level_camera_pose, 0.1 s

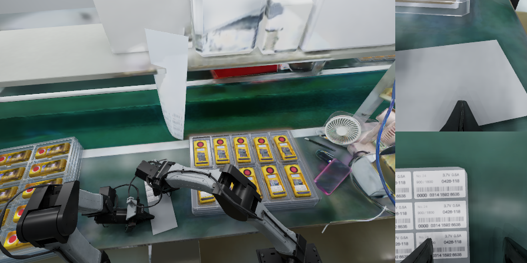R -160 821 405, -10 92 38, 96 -1 29, 58. L -212 833 277, 89 44 11, 13 -3 -99, 0. Camera 847, -3 76 65, 100 3 0
R460705351490592538596499529058 L447708319589544511513497401000

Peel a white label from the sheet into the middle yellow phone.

R457705350487592538595501531059 L445712319584553509512499401000
